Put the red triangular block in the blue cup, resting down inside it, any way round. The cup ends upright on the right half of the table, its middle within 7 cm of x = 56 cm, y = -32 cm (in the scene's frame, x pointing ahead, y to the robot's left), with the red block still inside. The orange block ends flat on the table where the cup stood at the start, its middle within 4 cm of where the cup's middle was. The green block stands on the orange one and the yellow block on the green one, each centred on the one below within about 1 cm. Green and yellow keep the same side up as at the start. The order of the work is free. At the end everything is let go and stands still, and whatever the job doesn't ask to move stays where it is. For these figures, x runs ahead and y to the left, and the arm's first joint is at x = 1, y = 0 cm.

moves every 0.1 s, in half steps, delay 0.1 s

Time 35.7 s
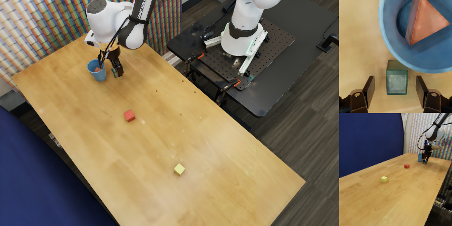C563 R435718415500600500451500587060e514571438

R489508497500498500460
R493504498500498500460
R497500499500498500460
R498500501500498500461
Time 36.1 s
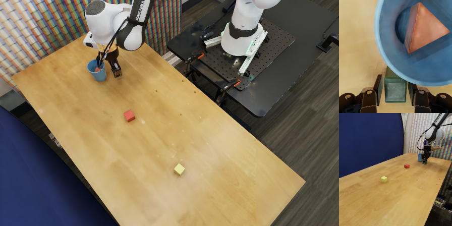C563 R433719415500600500451500587029e513572438

R500500500502498499471
R504488492502498499473
R507478483502498499473
R521454444502500499473
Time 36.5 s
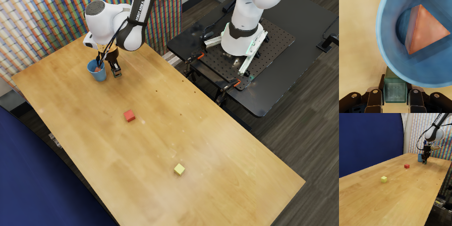C563 R433719414500600500450500587027e513572437

R538430411
R556414372
R572408349
R582426342503504495490
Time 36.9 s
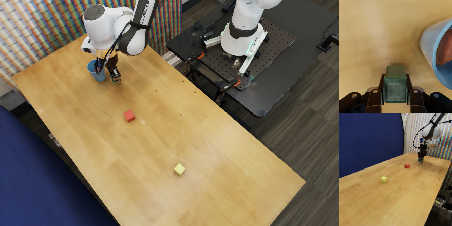C563 R435713399498600499449500586027e516570433

R586448347503504495490
R584470354503506495490
R577484358503506495490
R561494385503506497490
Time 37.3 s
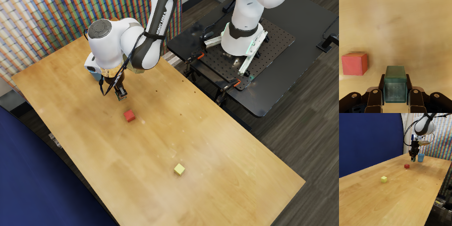C563 R447706370498600498448501585027e523567423

R545504407503506497490
R525516449505506496490
R511526482505506496490
R503524501505506496490
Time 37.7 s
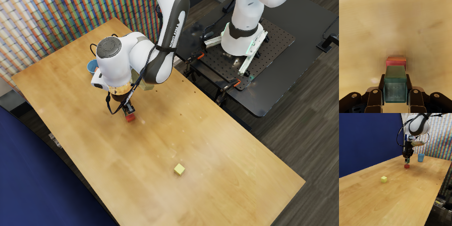C563 R453707357499600498448501585027e524568418

R498520507505506496490
R498510507504506499490
R498504507504506499490
R498498507504506499490
